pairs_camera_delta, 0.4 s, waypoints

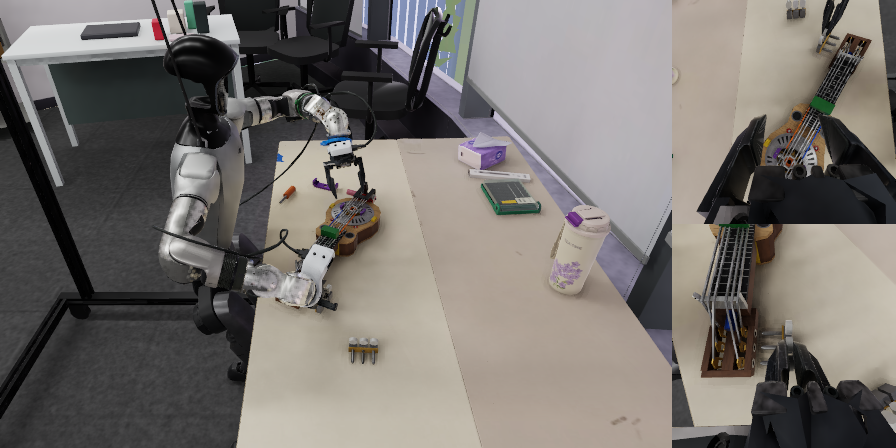R -26 146 1020, 31 19 93, 90 27 -35, 7. L 30 -75 1136, 19 98 -5, -98 19 5, 58. Camera 768, 0 -81 -59

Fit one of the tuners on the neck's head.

R: position x=+0 y=+0 z=+0 grip=-7 | L: position x=-72 y=+117 z=-41 rotation rx=+10.1 ry=+16.8 rz=+22.5 grip=-1
